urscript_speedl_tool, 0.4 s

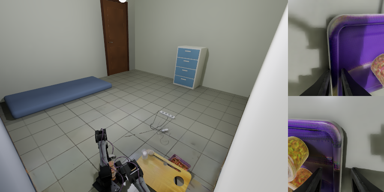R -225 1254 765, -24 95 21, 63 32 -71, 39. L -371 1254 914, 16 96 -24, 66 -28 -70, 16. Camera 1061, 0 44 90, 100 0 0

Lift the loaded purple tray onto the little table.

speedl(in_tool([-0.001, 0.001, 0.002, 0.00, 0.00, 0.00]), a=5) # right
rq_move(143) # right
speedl(in_tool([0.000, 0.000, 0.000, 0.00, 0.00, 0.00]), a=5) # left
rq_move(215) # left
